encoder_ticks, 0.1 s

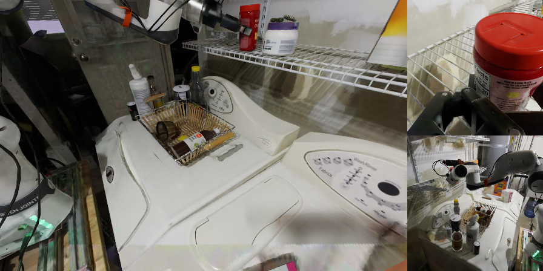R joints 42 23 -46 -92 -62 143 -84, 799 -77 371, 63 -68 -37, -74 -67 -3, 65. Camera 274 -544 437, 44 66 -60, 81 -58 -4
2526,2312,1520,998,1339,3679,1088,65

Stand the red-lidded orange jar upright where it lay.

2527,2293,1519,997,1346,3660,1070,24
